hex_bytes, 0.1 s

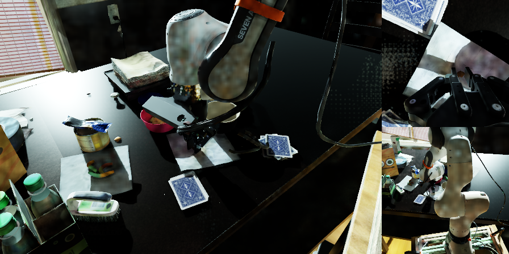R -7 467 521, 0 100 1, -74 0 67, 21. Camera 480, -2 61 80, 100 3 0

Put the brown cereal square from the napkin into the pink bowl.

7FE7FF741800800800FFC
